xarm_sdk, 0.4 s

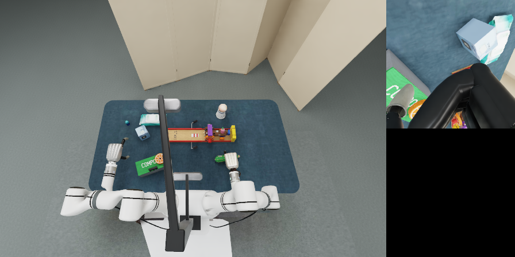R 298 -247 28, 34 31 -89, 92 11 39, 47, tips -20 91 125, -34 134 145, -32 80 87, -42 81 67, -56 83 55. L 330 403 194, 45 -38 -81, 87 -2 49, 103, tips -1 69 141, 8 164 142, 18 80 84, 35 78 77, 50 82 63. Camera -43 -29 1260, 43 1 -90, -2 -100 -2
right.set_servo_cartesian([298.1, -247.2, 27.8, 156.5, -14.1, 102.7])
right.set_gripper_position(385)
right.move_thumb(-19.5, 90.8, 125.1)
right.move_index(-33.6, 134.4, 145.4)
right.move_middle(-32.1, 80.3, 86.7)
right.move_ring(-42.3, 81.3, 67.0)
right.move_little(-56.3, 83.5, 54.5)
left.set_servo_cartesian([329.8, 403.0, 194.4, 148.7, 19.1, 77.6])
left.set_gripper_position(850)
left.move_thumb(-0.9, 68.9, 140.8)
left.move_index(7.6, 164.2, 142.3)
left.move_middle(18.2, 80.2, 84.3)
left.move_ring(35.1, 78.4, 76.8)
left.move_little(50.1, 82.4, 63.2)

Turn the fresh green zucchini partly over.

right.set_servo_cartesian([298.3, -247.2, 27.8, 156.5, -13.8, 102.7])
right.set_gripper_position(231)
right.move_index(-33.6, 134.2, 145.4)
